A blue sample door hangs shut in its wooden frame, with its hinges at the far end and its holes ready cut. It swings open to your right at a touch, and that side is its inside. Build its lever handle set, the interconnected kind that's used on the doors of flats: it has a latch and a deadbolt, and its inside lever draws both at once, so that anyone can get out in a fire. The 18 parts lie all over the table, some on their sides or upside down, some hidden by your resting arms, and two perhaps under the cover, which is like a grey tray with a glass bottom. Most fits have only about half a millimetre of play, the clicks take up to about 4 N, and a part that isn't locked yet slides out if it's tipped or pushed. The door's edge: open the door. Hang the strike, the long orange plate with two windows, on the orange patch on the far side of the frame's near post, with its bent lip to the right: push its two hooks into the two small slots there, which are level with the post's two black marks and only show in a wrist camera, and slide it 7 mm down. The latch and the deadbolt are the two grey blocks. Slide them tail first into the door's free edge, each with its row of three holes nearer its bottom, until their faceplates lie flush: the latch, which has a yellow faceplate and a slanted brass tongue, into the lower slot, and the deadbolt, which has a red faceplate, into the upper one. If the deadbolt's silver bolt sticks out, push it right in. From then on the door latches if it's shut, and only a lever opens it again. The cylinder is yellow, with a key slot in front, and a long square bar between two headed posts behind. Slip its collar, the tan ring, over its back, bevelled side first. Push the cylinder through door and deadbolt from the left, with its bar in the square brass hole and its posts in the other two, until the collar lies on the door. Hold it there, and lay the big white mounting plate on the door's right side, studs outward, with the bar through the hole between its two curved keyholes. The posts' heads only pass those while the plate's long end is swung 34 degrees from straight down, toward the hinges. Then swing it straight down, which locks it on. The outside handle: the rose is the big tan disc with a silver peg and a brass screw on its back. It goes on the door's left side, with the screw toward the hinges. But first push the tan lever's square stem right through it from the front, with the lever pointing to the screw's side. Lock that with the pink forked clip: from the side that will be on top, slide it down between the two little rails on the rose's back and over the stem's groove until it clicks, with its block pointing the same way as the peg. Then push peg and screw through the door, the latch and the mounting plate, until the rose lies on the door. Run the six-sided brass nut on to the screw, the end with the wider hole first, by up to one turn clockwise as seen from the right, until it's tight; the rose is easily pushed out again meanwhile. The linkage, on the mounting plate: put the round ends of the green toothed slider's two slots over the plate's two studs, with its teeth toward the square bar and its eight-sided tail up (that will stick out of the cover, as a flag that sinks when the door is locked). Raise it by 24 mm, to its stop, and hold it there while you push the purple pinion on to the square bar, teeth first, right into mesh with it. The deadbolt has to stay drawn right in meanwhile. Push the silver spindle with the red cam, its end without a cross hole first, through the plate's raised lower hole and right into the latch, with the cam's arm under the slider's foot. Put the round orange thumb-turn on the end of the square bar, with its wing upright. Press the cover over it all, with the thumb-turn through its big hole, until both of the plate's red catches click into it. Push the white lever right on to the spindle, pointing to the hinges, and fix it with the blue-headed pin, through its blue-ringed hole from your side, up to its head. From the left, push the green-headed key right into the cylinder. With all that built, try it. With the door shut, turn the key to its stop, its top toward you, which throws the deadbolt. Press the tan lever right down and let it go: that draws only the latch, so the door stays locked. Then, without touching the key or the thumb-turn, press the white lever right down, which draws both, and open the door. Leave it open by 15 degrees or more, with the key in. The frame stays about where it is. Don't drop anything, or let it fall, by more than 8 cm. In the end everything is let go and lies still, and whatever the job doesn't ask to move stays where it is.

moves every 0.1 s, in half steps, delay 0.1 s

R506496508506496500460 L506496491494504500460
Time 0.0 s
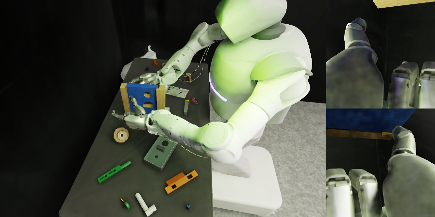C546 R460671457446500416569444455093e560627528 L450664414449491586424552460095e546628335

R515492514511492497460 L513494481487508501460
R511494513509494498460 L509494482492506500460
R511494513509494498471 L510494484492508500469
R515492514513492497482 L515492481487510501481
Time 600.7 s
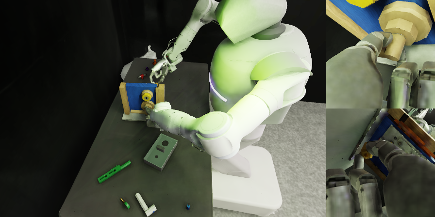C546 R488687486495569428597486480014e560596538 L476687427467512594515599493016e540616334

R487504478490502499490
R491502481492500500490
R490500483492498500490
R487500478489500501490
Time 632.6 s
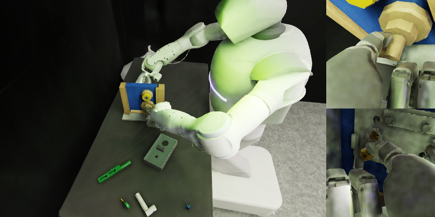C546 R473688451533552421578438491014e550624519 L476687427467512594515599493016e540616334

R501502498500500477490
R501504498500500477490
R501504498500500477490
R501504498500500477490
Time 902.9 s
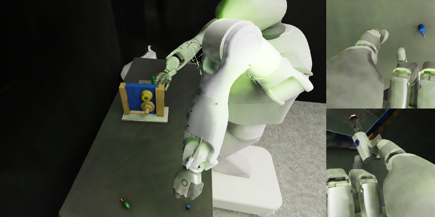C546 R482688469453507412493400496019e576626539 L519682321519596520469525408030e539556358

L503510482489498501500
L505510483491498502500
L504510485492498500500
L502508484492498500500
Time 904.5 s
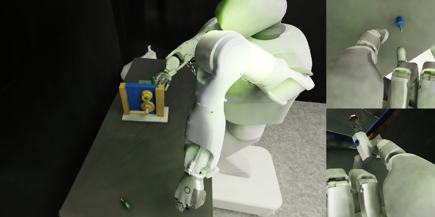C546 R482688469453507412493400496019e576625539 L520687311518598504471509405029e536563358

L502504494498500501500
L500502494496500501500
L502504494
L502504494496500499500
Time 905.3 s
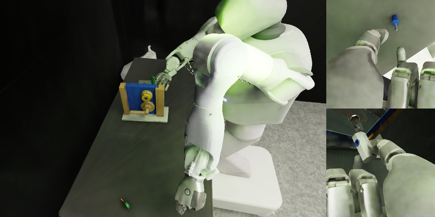C546 R482688469453507412493400496019e575624539 L521688309518598501471506404029e535565358

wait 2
R498498499
R497498497498502499490
R495498495
R496500493
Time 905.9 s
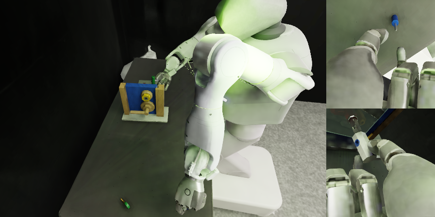C546 R482687469452506412493400497019e575624539 L521688309518598501471506404029e535565358

R496500493
R497498497
hold
hold
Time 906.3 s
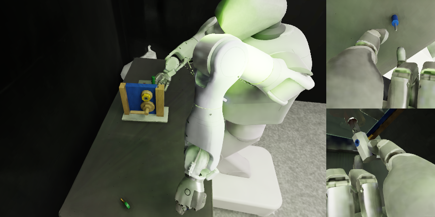C546 R481687468452506412493400497019e574624539 L521688309518598501471506404029e535565358

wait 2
R499500496
R498502493
R498500491
R500500492
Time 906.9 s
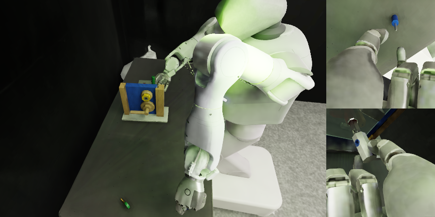C546 R481687467452506412492400497019e574624539 L521688309518598501471506404029e535565358

R500500494
R500500494
R500500494
R500500494
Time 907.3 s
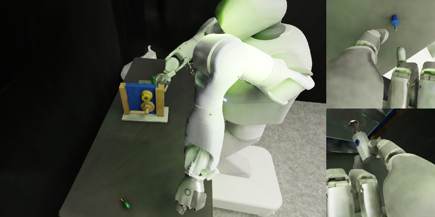C546 R481687466452506412492400497019e573625538 L521688309518598501471506404029e535565358

R500500492
R500500492
R500500494
R499500496
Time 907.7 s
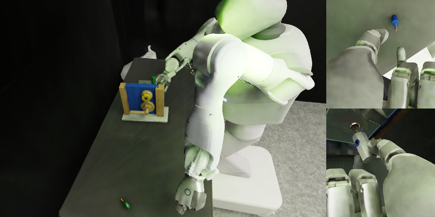C546 R481687465452506412492400497019e573625538 L521688309518598501471506404029e535565358

hold
hold
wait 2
R499500496
R500500494
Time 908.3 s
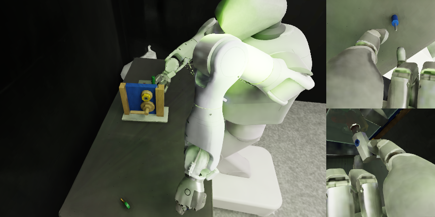C546 R481687464452506412493400497019e573625538 L521688309518598501471506404029e535565358

R500500492
R499500496
R499500496
R500500494
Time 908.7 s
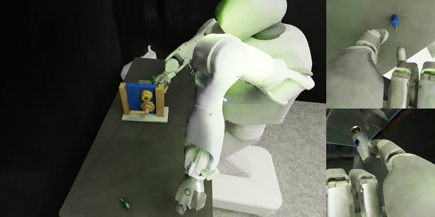C546 R480687463452506412493400497019e572626537 L521688309518598501471506404029e535565358

R500500492
R500500494
R499500496
R500500494
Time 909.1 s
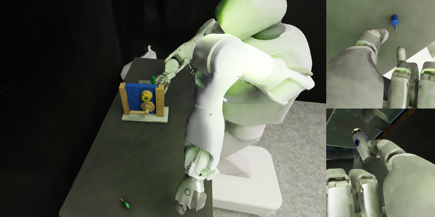C546 R480687462452506412493400497019e572626537 L521688309518598501471506404029e535565358

R500500494
R500500494
R500500494
R502500494
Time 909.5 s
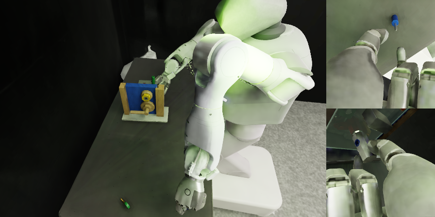C546 R480687460452506413493400497019e571626536 L521688309518598501471506404029e535565358

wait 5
R501500496
R500500494
R500500494
R502500494
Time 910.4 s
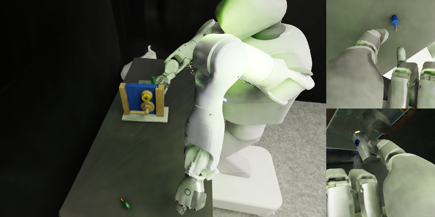C546 R480687460452506413493400497019e571626536 L521688309518598501471506404029e534565358

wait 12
R501500496499498498522 L502512501498498499500
R501500496499498498522 L504522501
R507498506500500500517 L506528502
R511498520 L506528502
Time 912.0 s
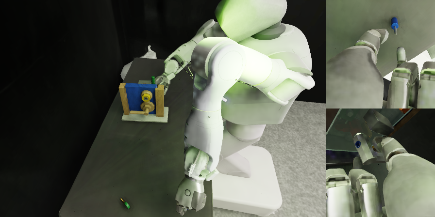C546 R480687459452506412492400497034e571626536 L521691309519598500472506404029e534567357

R508500517 L504518501
R508500517 L502510501
R513500522 L502510501499498502500
R514500526 L502512501
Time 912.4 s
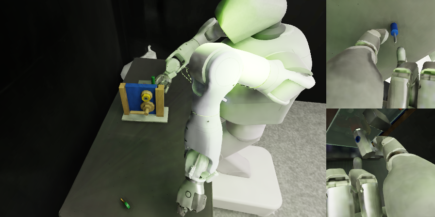C546 R482687463452506412492400497036e573625538 L522695309518598500473505404029e532570356

R512498524 L502512501
R512498524 L502512501
R509500515 L502508501
R503502505 L500502500500500500481
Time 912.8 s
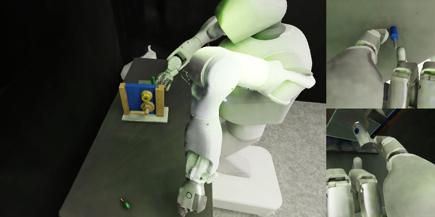C546 R485686468452507413492400497036e576623540 L523697309518598500473505404029e532572355

L499500502500500500481
L499500502500500500494
hold
hold
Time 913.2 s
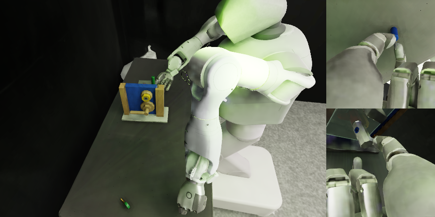C546 R485686468452507413492400497036e576623541 L523698310518598500473505404007e532573355

hold
hold
L500500500500500500493
L500500500500500500493
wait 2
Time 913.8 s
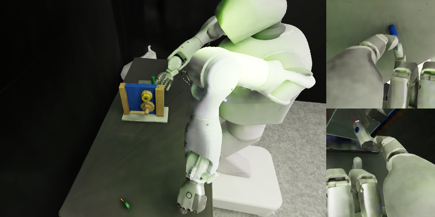C546 R485686468452507413492400497036e576623541 L523698310518598500473505404001e532572355

hold
L500492500
L500482500
L500480500
L500488500
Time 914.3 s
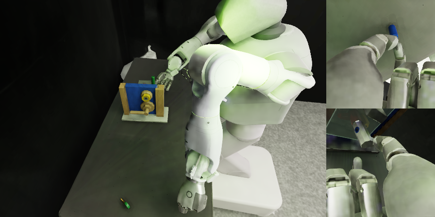C546 R485686468452507413492400497036e576623541 L523696310518598500473505404001e532571355

L500490500
L500488500
L498486499
L500488500
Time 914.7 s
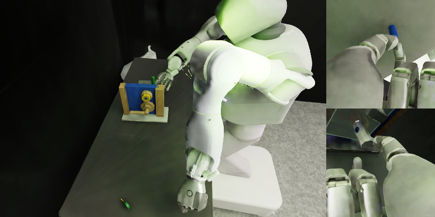C546 R485686468452507413492400497036e576623541 L522693310518598500473505404001e533568356

L500490500
L500490500
L500490500e508488494
L500492500e506490493
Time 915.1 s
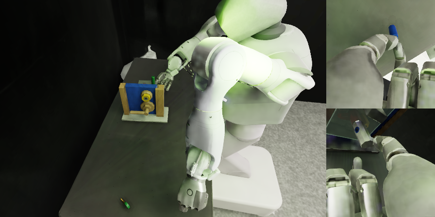C546 R485686468452507413492400497036e576623541 L522691309518598500473505404001e534566357

L500494500
L500494500
L499494502
L500494500
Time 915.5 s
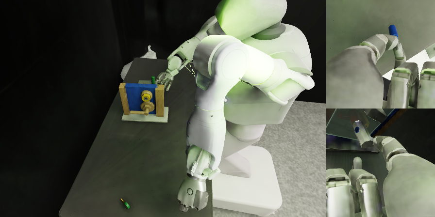C546 R485686468452507413492400497036e576623541 L522689310518598500473505404001e535565356

L500492500
L500492500
L500492500
L502494501
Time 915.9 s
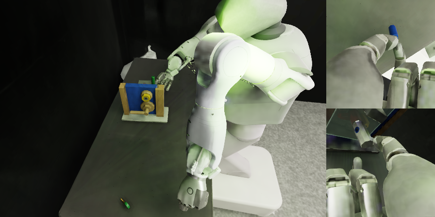C546 R485686468452507413492400497036e576623541 L522688309518598500473505404001e535563357

L500494500
L500494500
hold
hold
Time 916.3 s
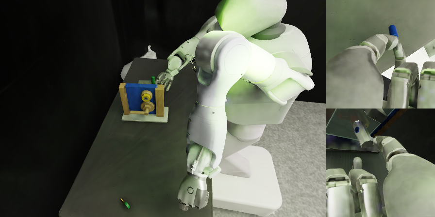C546 R485686468452507413492400497036e576623541 L522686309518598500473505404000e536562357

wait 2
L498488506502502501500
L497478512504504501500
L495476511506504502500
L494480515508506500500
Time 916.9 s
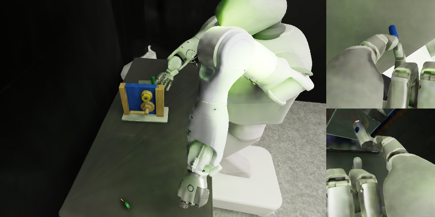C546 R485686468452507413492400497036e576623541 L522684311518598501472506404000e537560358

L493482519508510500500
L492482521510510503500
L492484521510508503500
L494488515508506502500
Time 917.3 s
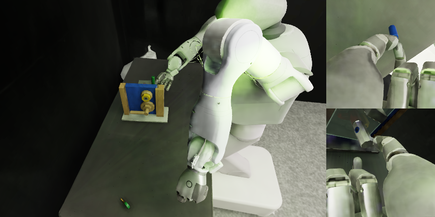C546 R485686468452507413492400497036e576623541 L521680315517598507466513407000e540555359

L493486517508508502500
L492484521510510503500
L492482521510510503500
L492482521510510501500
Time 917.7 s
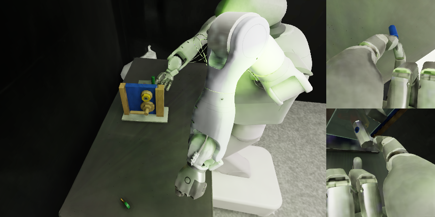C546 R485686468452507413492400497036e576623541 L520677318516598512460517410000e542552359

L492482521510510501500
L494488513506506502500
R504498507500498500494 L494488515506506502500
R509498513500498500494 L493486519510508503500
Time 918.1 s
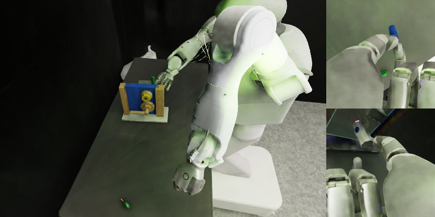C546 R485686468452506412492400497036e577622541 L518673323516597518454523414000e545549359

R510498515 L492484521510508503500
R510498515 L494482521510510501500
R510498515 L492482521510510501500
R508498510 L494488515508506502500
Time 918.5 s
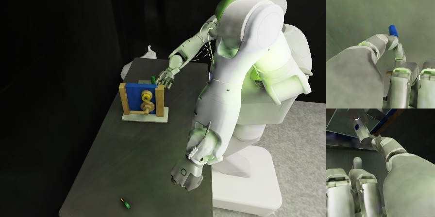C546 R487686471453506412492400497032e579621542 L517670327517596524448529419000e548546360

R513492499501496502500 L494488513506506502500
R517486492503492503500 L495486517508508502500e503494513
R519484491503490503500 L493486519510508503500e502494515
R519482491503490505500 L493486519508508502500
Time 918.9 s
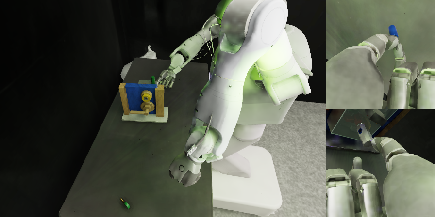C546 R490684470456507410494400496032e580619544 L516667331517594528444533424000e549544361

R519482491503492505500 L493484519508508502500
R517484490503492503500 L495484519510508501500
R517484490503492503500 L495486517508508502500
R519482491503492505500 L493488517506508502500
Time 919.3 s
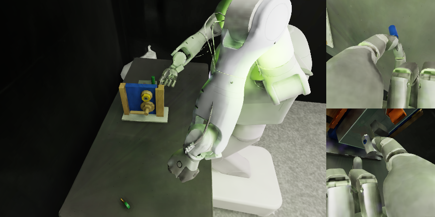C546 R494681468461507408496400494032e582617545 L515664334518593533440537429000e551543361

R519484491503492505500 L495488517508508502500
R518484488503492503500 L495486517508508502500
R518482488503490503500 L495488517506506502500
R519482491505490503500 L493488517506506502500
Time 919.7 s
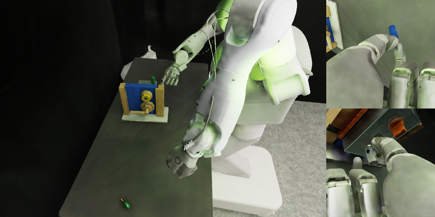C546 R498676465468508406500400491032e583615546 L514661338519591537435539435000e553541361

R519484491505492505500 L495488517508508500500
R512490495501496502500 L497490512506506502500
R512488493501494502500 L497492512506504502500
R515484490503492503500 L496490515506506502500
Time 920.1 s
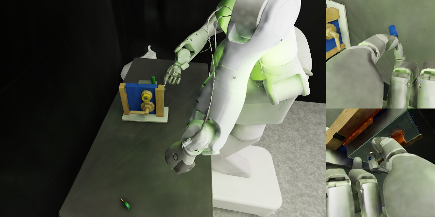C546 R502673463472510404503401489032e585613547 L513659341520590540432542440000e554540361

R517482490503492505500 L495488519506508502500
R519482491503492505500 L495486519506508502500
R520484489503490503500 L495486517508508502500
R518484488503490503500 L495488517508508502500
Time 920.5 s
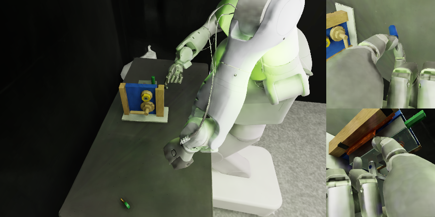C546 R506670461478511403506401488032e586611548 L512656345521588543428544446000e556539361

R518482488503492505500 L497488520508506502500
R512488493503494503500e499484504 L496492514504504501500e512494487
R510488492503494503500e497484503 L496492514504506501500e512494485
R511482489501492504500 L497488518506508502500
